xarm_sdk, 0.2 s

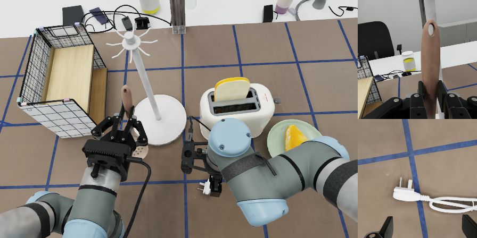R 323 -93 86, 0 0 -100, 99 -16 0, 87. L 445 131 287, 98 -13 -14, -15 -98 -14, 21. Camera 173 -21 803, 42 4 -90, -2 -100 -6
right.set_servo_cartesian([322.7, -93.2, 86.4, 180.0, -0.1, 80.9])
right.set_gripper_position(846)
left.set_servo_cartesian([444.8, 131.3, 286.6, -135.8, -78.6, -52.3])
left.set_gripper_position(200)

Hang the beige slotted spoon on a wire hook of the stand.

right.set_servo_cartesian([322.5, -93.4, 86.2, 180.0, 0.0, 81.0])
right.set_gripper_position(848)
left.set_servo_cartesian([447.1, 124.4, 304.8, -130.4, -84.0, -53.8])
left.set_gripper_position(1)
